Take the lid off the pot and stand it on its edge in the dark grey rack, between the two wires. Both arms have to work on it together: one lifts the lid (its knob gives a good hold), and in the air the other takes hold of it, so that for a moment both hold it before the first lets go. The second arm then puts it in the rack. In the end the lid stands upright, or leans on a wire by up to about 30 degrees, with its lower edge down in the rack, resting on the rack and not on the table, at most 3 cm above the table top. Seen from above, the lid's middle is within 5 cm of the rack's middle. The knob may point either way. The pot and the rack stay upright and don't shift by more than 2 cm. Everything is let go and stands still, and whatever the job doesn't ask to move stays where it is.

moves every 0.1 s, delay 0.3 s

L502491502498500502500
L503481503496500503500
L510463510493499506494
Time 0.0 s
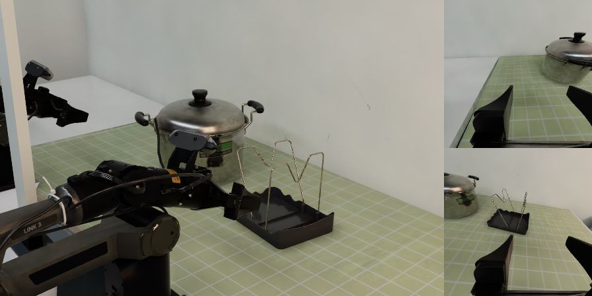C521 R504610487568538562570490429101 L412610603571536560563505422101

L516452515491499508494
L527450521490501509494
L534453525489502510500
L539466518490505509495
L541475510491508508500
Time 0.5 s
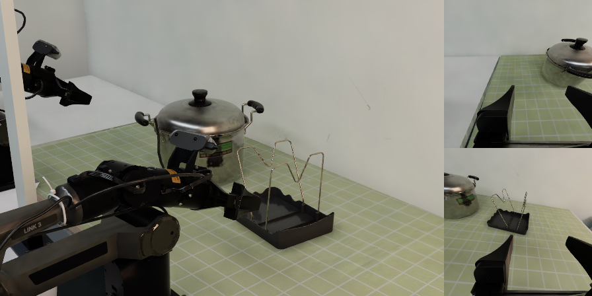C521 R504610487568538562570490429101 L417596608566548558564505423094

L541483504492509506500
L542488500494510506500
L543490497495510506500
L543492495495510506500
L543495493495510506494
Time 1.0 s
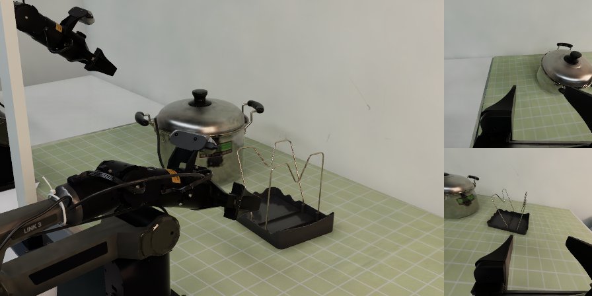C521 R504610487568538562570490429101 L433585613565561544555502416090

L544497491496510506494
L544499489496509506500
L543501486496509506500
L542503485496508506500
L541505484497508506500
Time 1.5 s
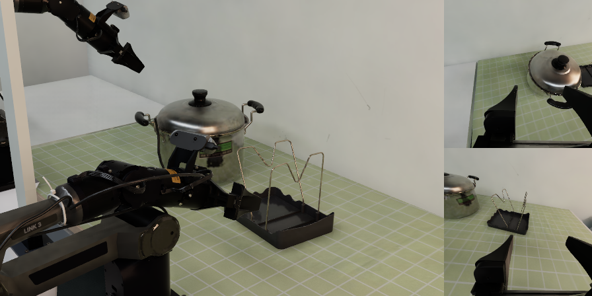C521 R504610487568538562570490429101 L449584611564570532543501410084

L539506483497508505494
L534506483498507505494
L529506485498506504500
L523505487498505503500
L518503490499503502500
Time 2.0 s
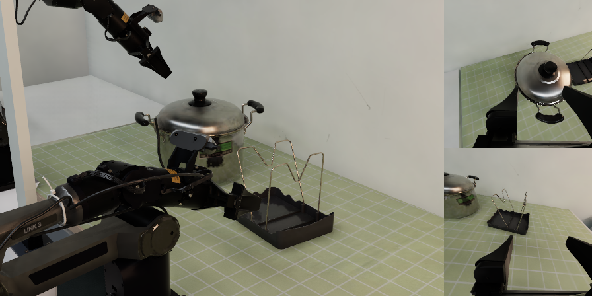C521 R504610487568538562570490429101 L466586605561576521532501405080

L514502490499503502500
L512502491499502502500
L511502492499502501500
L510501493499502501500
L509501493
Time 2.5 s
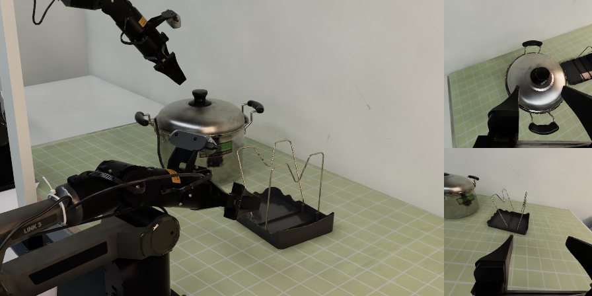C521 R504610487568538562570490429101 L474589601559579516526501403079

L509501493500502501500
L509501493
L506500495
L504499497
L502498498
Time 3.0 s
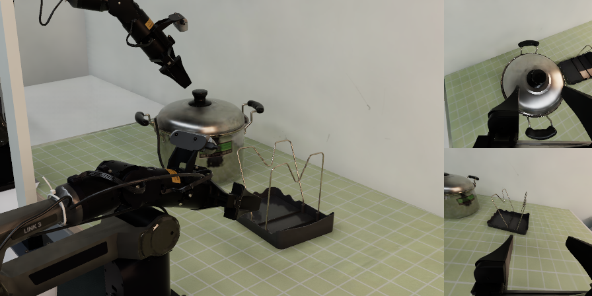C521 R504610487568538562570490429101 L477591599558580514523501403079

L502498498
L502498498
L502498498
L502498498
hold
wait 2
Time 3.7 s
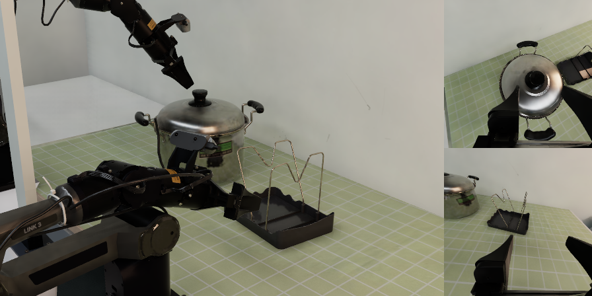C521 R504610487568538562570490429101 L478590598558580514523501403079

hold
L505505501
L509509502
L514514503
L518515504
L518512504
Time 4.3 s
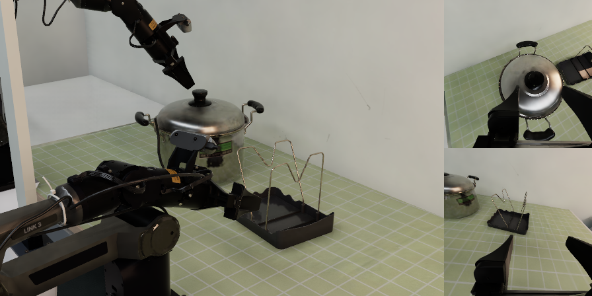C521 R504610487568538562570490429101 L479592598557581514523501403079

L516510504
L512506503
L510504503
L508502503500500498488
L507501502500500498488
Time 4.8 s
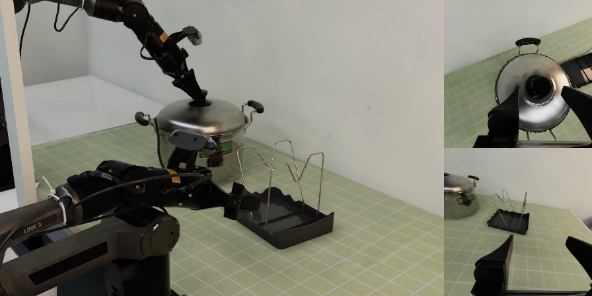C521 R504610487568538562570490429101 L484599599556582514523501403079

L506500502500500498460
L504498502500500498460
L504497502500500498460
L503497502500500498465
L503497502500500498465
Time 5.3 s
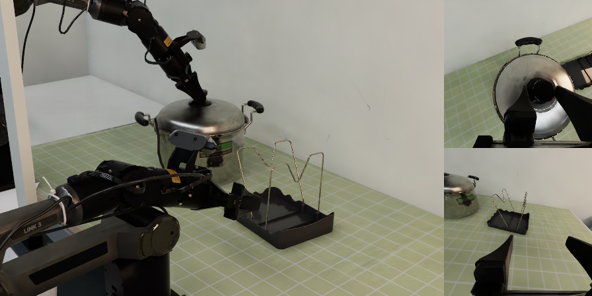C521 R504610487568538562570490429101 L486600599556582514523501403036

L503497502500500498465
L503493502
L503489501
L502479500
L501469500
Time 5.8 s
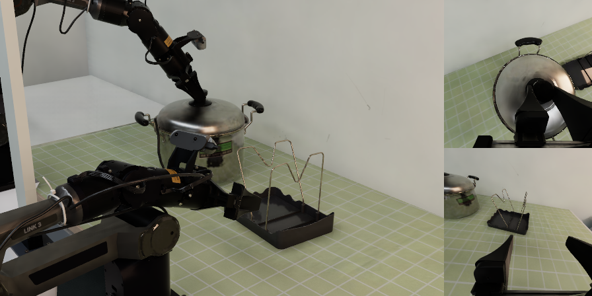C521 R504610487568538562570490429101 L486600599556582513523501403036

L501457500
L499451500
L498463500
L497478499
L497489499
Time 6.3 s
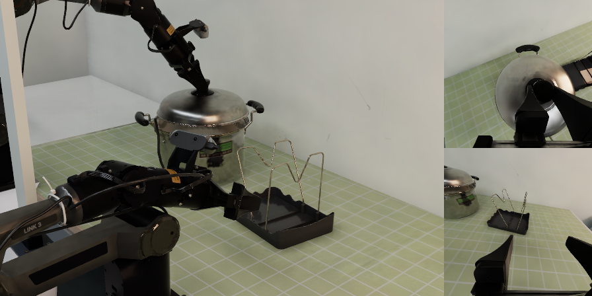C521 R504610487568538562570490429101 L488590600556582514523500403036

L497492499
L498491499
L498491499
L498491499
L499493500
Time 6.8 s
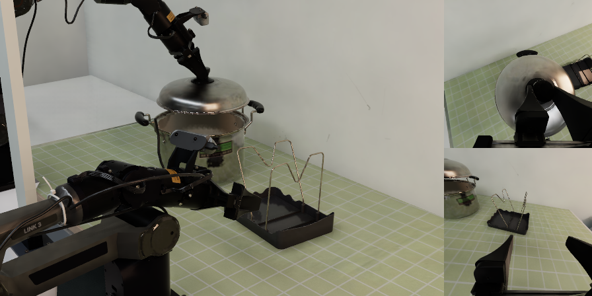C521 R504610487568538562570490429101 L487587600555582514523500403036

L500496500
hold
hold
hold
R498496503501500504500 L502495497497500498490
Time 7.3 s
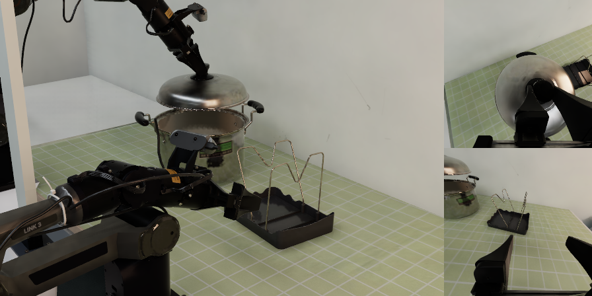C521 R504610487568538562570490429101 L487585600557581514523500403036

R495492505503499507500 L505491493494500497490
R490485511505498514493 L509485487489499495490
R487480516506497518493 L512481483485498494490
R484476522508496522492 L514482480482498493490
R483474525509495523495 L516485479480497493490
R482473527509494523494 L517490479479497494490
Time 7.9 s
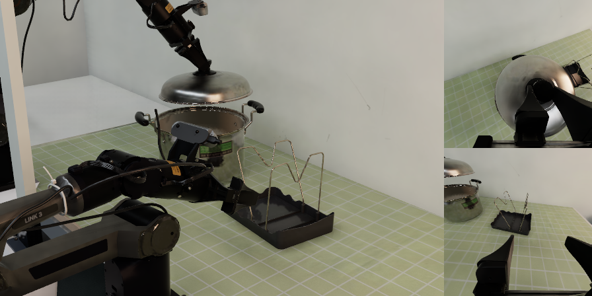C521 R502606490563542565571501430095 L489580596561579506523490403036

R481472529509494523500 L517492479478497494490
R487481520506496516500 L512496486485497496490
R488480521506495515495 L513496486485497495490
R487477523506494516500 L515494486484497494490
R489479520506495514500 L514496488486497495490
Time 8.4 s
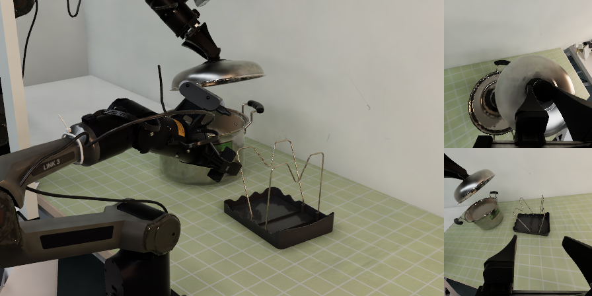C521 R496595499546549574572528436087 L494574588568573490523466409036

R491476522507495514500 L515497488486497495490
R493473524508495515500 L516497487485496494490
R495474522507495513500 L514499488486496495490
R499471523509496513493 L514500488485496495490
R504468523510498513493 L514502485484497496490
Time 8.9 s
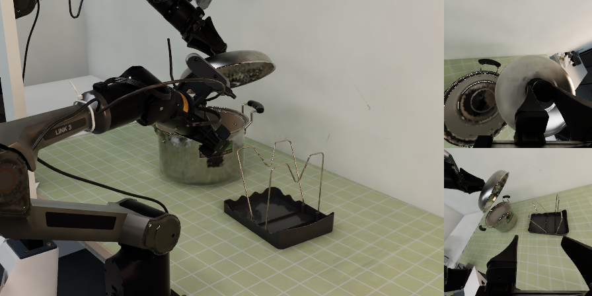C521 R493585508532549581567549444083 L499570582574563478521447418036

R506470521509499512500 L514503485485498496490
R510468520510500512495 L514503485485498496490
R513467520511500512495 L514503484486498496490
R514466520511500511500 L513503485486498496490
R516465519512500510500 L513504484486498496490
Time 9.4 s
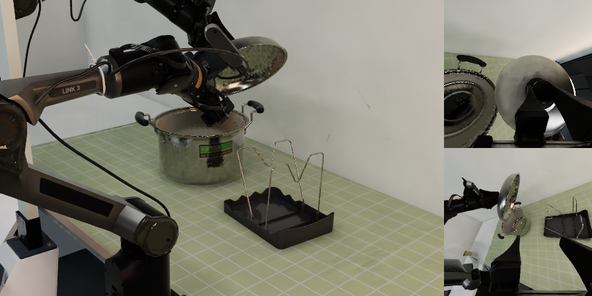C521 R495573517523543587557566452074 L503567577580552470520431431036

R518464518513500509500 L513505485486498496490
R520463518513500509500 L513505484485498496490
R521464515513499508492 L513505485486498496490
R520467512512499506492 L512505486487498497490
R517472510511499505500 L510505488489499497490
